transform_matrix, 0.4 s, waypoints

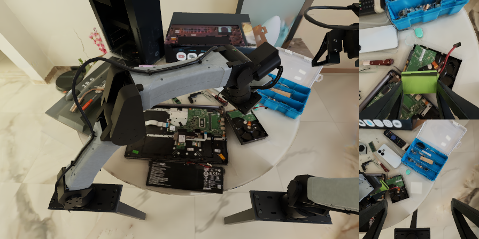R 273 -356 307, 48 0 -88, -1 -100 0, 98. L 293 -187 120, 32 -36 -88, -77 -64 -1, 49. Camera -77 -2 556, 57 5 -82, 5 -100 -3
right matrix: 0.877 -0.009 0.481 0.273 -0.007 -1.000 -0.004 -0.356 0.481 0.000 -0.877 0.307; gripper: 0.098
left matrix: 0.555 -0.768 0.319 0.293 -0.677 -0.640 -0.363 -0.187 0.483 -0.014 -0.875 0.120; gripper: 0.049

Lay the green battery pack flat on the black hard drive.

right matrix: 0.877 -0.009 0.481 0.273 -0.007 -1.000 -0.004 -0.356 0.481 0.000 -0.877 0.308
left matrix: 0.502 -0.832 0.236 0.288 -0.754 -0.555 -0.352 -0.206 0.423 -0.002 -0.906 0.076; gripper: 0.006
